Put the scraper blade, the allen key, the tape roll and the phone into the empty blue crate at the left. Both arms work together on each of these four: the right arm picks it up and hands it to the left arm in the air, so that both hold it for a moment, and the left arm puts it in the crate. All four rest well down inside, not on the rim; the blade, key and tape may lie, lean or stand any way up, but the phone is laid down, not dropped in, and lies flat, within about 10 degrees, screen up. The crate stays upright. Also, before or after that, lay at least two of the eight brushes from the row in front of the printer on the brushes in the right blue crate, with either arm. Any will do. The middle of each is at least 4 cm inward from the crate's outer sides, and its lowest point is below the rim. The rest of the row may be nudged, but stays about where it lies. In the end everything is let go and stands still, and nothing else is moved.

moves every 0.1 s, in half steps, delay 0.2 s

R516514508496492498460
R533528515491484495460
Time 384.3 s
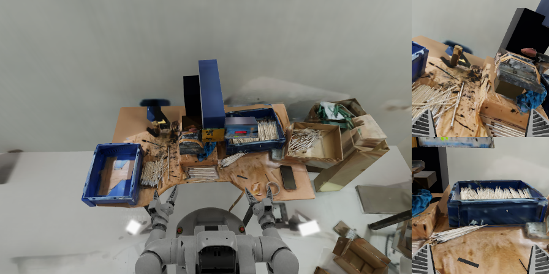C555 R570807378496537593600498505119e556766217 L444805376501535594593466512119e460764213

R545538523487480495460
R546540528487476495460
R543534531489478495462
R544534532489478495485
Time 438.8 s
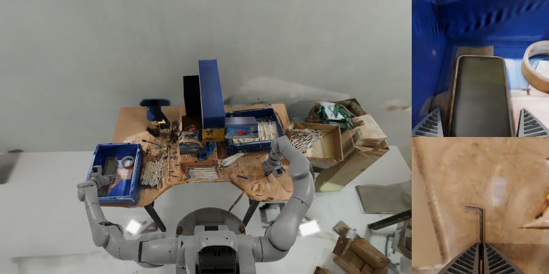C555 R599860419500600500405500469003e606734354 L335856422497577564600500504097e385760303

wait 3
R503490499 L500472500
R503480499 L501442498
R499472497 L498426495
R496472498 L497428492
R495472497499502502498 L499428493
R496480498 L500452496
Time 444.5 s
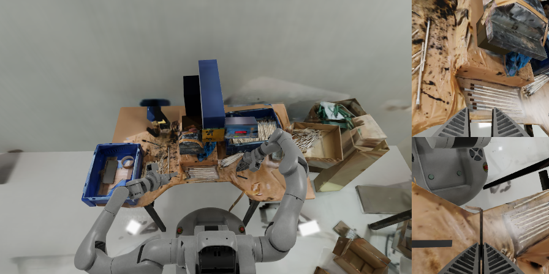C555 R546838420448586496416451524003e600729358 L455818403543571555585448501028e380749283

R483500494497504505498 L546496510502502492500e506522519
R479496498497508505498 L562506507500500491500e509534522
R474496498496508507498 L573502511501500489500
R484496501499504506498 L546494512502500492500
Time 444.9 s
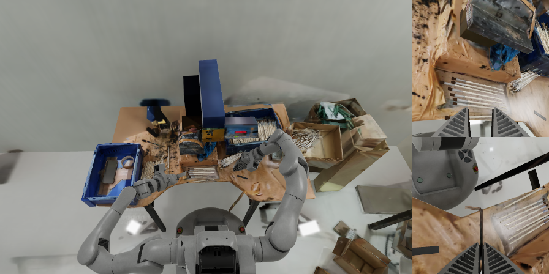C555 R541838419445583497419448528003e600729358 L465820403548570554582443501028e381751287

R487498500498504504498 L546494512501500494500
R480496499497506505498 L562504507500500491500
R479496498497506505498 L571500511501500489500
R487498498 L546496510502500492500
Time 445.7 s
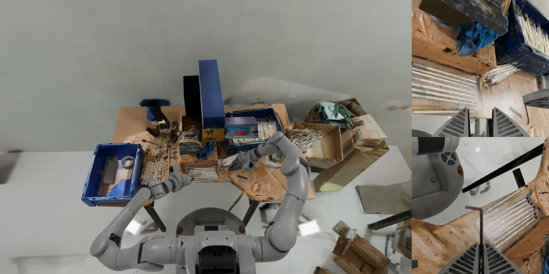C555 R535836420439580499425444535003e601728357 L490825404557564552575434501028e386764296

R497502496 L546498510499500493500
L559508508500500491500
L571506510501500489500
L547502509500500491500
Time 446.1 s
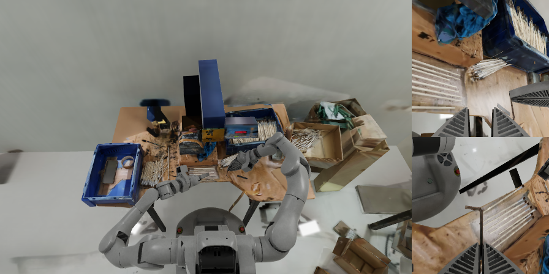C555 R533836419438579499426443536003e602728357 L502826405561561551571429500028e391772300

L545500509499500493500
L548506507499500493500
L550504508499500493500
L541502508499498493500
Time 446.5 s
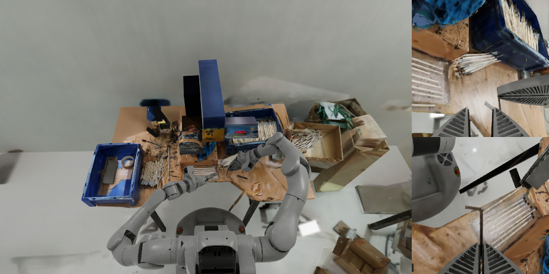C555 R533836419439579499426443536003e602728357 L513827405564558550567425500028e396778303

L533500506499498493500
L519500503
L513502505
L514504503499500497500
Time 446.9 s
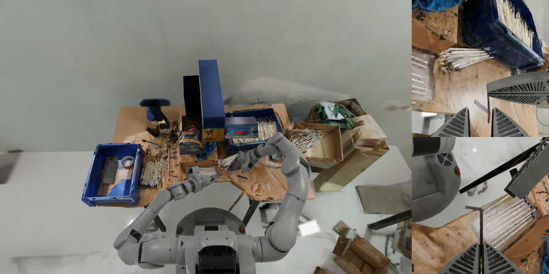C555 R533836419439579499426443536003e602728357 L519828405566555550564423501028e400782305

L514502503
L512502504
L512502504
L509502505
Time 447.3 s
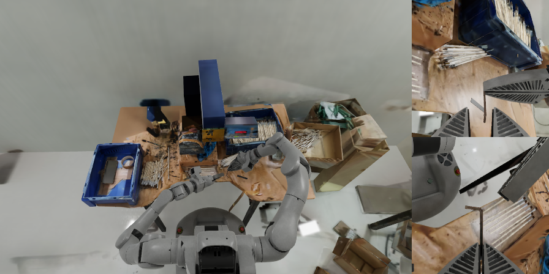C555 R533836419439579499426443536003e602728357 L523828406568554550562422501028e402784306

L509502505499500497500
L509504505
L506504501
hold
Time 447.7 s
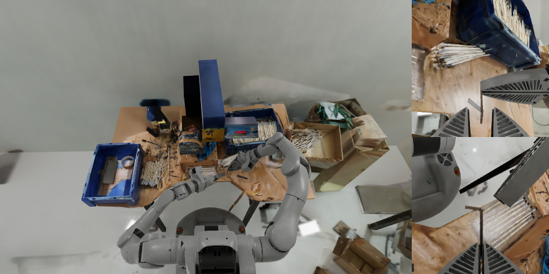C555 R533836419439579499426443536003e602728357 L524829406568554550562421501028e403785307

hold
hold
L512508508
L521516515
L522514518
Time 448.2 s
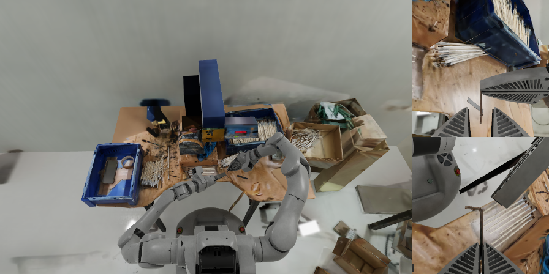C555 R533836419439579499426443536003e602728357 L525829406568554549562421501028e404785307

L512506513
L510504512
L511508510
L511506510
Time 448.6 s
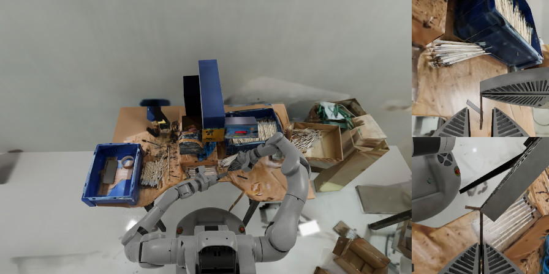C555 R533836419439579499426443536003e602728357 L529832409568554549562421501028e407787310

L509506509
L509506509
L508506506
L508504506
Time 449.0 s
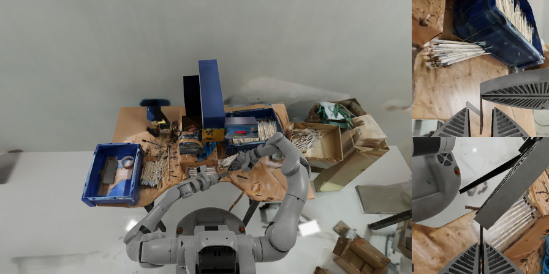C555 R533836419439579499426443536003e602728357 L531834410568554549562421501028e409788311

L506504505
L504500506500500500495
L501500503500500500495
L500500500500500500492
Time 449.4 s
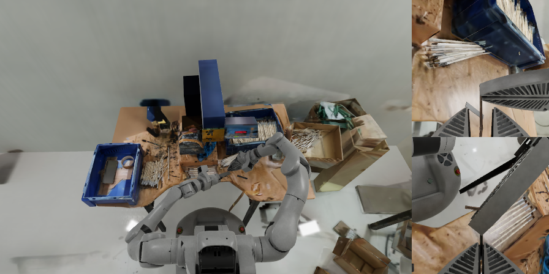C555 R533836419439579499426443536003e602728357 L532835411568554550562421501026e410788312

L500502500500500500492
L500502500500500500492
L501502498500500500493
L501502498500500500494
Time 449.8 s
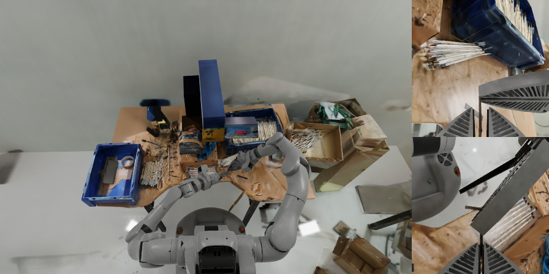C555 R533836419439579499426443536003e602728357 L532834411568554550562421501015e410788312

L501500498500500500495
L501500498500500500495
hold
hold
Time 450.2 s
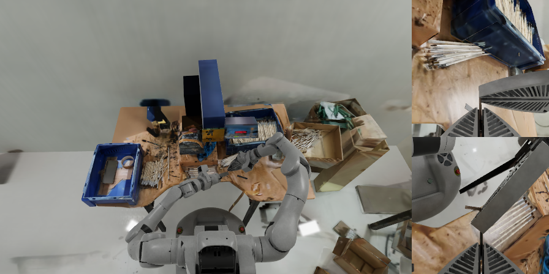C555 R533836419439579499426443536003e602728357 L532834411568554550562421501003e410788312

hold
L501500498500500500506
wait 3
R500500500500500500520
R500498500500500500520
R500498500500500500516
hold
hold
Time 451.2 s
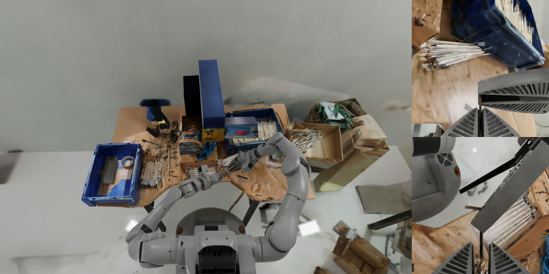C555 R533836419439579499426443536021e602728357 L532834411568554550562421501003e410788312

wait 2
R511490501
R520478501
R516482499 L471494499
R507492499 L445488497500500504500
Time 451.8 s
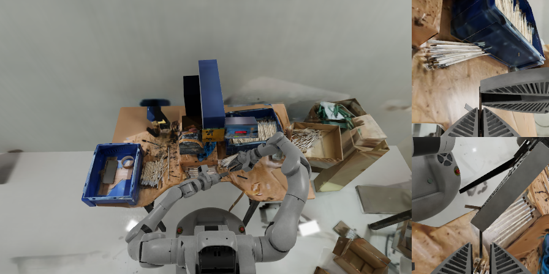C555 R535834419438579499426443536021e602727357 L532834411568554550562421501003e409788312

R502500496 L428486495503500508500
R502500496 L426486491503500508500
R502500496 L424486490501500507500
R502500496 L450492492499500506500
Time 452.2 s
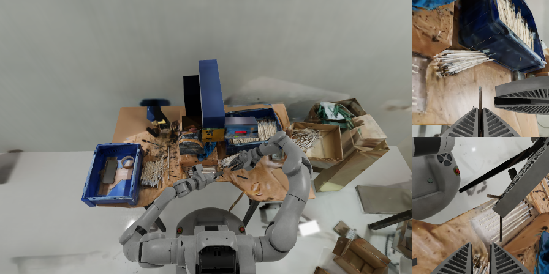C555 R536833420438579499426443536021e603727357 L520831411566555551564423500003e403784309

R502500496 L452494493501500507500
R502500496 L438486493501500507500
R500500496 L426484491501502507500
L450492492502502505500e480480478
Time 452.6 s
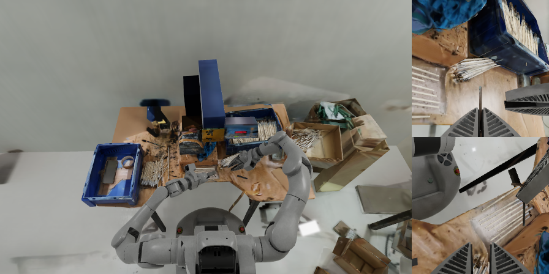C555 R536833420438579499426443536021e603726357 L509828410564557552567425500003e397778305

L452496493501500507500e482482477
L442490490501500507500
L428486492501500507500
L451496491
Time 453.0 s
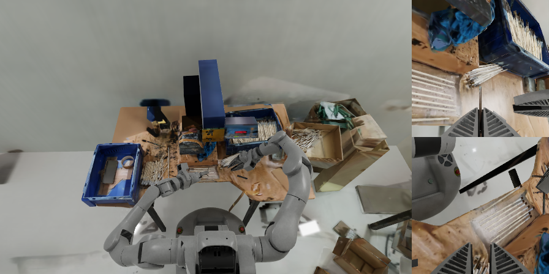C555 R536833419438579499426443536021e603726356 L499825410562559552569428500003e392773301

R507504499497508496500 L451498491501502507500
R512508499496516494500 L437492495501502507500
R509504505496520494500 L427492494501500507500
R504498506497514496500e521492486 L449500494
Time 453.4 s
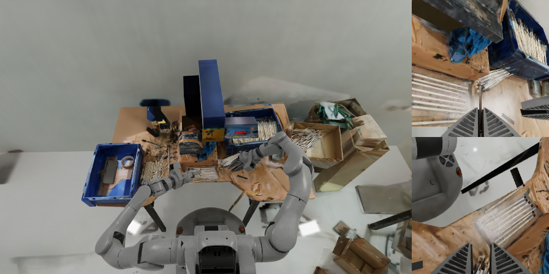C555 R537834418441580500427446541021e605724355 L486822409559560553572431498003e386765296

R505498507497514496500e522498484 L451504491499500506500
R508502506496518495500 L437496497501500507500
R510504503494520495500 L426498496500500509500e489474477
R506500505497514496500 L450504492497502505500e495488484
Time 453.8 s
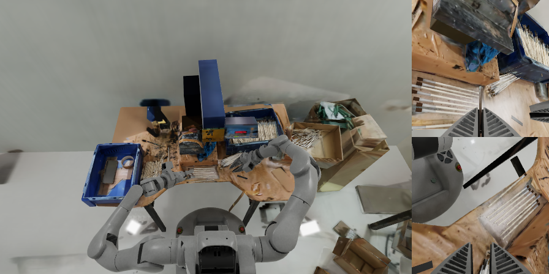C555 R539835418444583504430450551021e608720352 L474820410556562555575434498003e383759292

R506500505497514496500 L452504493498502504500
R509502505494518495500e518496482 L437496499502500505500
R512504504495520493500e521496481 L424502499500500509500
R504500506497514496500 L449508494499500506500
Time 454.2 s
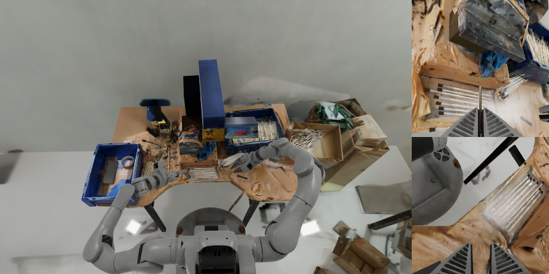C555 R541837418449586506433456560021e611717350 L462819410554563555577436497003e382755289

R504500505497514496500 L447504498499500506500
R508504502496518495500 L436502498501500507500
R513504502494520495500 L422502503503500508500
R507500504496514495500e513504488 L449506499
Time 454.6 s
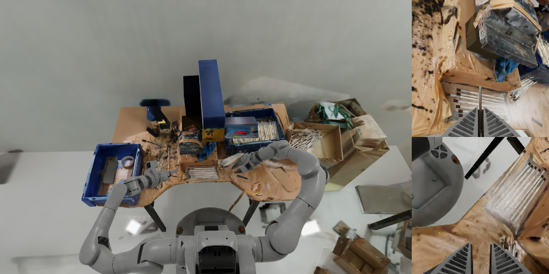C555 R543838418452587509439460568021e613716348 L451819410552565555580440497003e381752286

R507502504496514495500e513506488 L449504499500500504500
R508506502496520495500 L434500502501500507500
R511508501495522493500 L423502501500498509500
R508502502496514495500 L448502500
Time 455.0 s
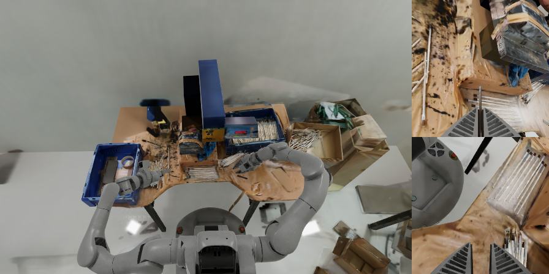C555 R545839418457589511446464577021e615715346 L439819410549566556582442496003e380750284

R508502502496512495500 L449502499500500504500
R511506501495516493500 L434498502501500507500
R511508501495520493500e504502497 L422498503501500507500
R506504501496514495500e505508496 L450500501
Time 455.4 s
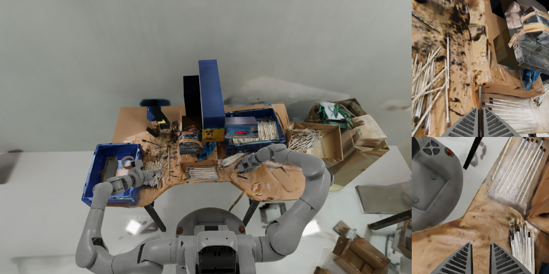C555 R547840418462592512454470583021e615714346 L427819410546568557584446497003e380749284

R504502502496514495500 L449496503500500504500
R507506499494518495500 L434494507501500507500e496470503
R506504501495520493500 L420492506503498508500e496466503
R503500504497512496500 L446496504502498505500
